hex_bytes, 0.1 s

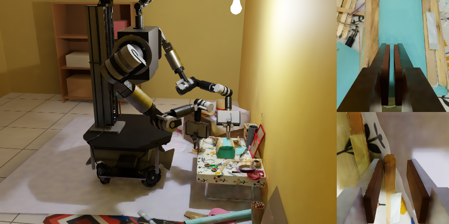R 179 899 1820, 0 100 0, -88 0 47, 20. L 364 811 1780, -7 77 -64, -99 0 10, 3. Base. Camera 914, 0 34 94, 100 0 0

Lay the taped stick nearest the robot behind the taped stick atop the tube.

8007FF813800800800B9E800800800800800800F60800800800
